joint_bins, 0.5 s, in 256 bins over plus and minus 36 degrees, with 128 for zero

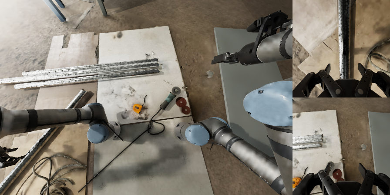R joints -72 -54 -112 -78 82 16, 370 -370 429, 45 -1 -89, -1 -100 1, 88. L joints 27 -112 -98 -60 90 147, -150 903 118, 0 0 -100, -51 -86 0, 88. Camera 80 2 782, 27 1 -96, 1 -100 -1

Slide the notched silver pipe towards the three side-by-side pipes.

128 128 128 128 128 128 255 128 120 122 142 128 128 255
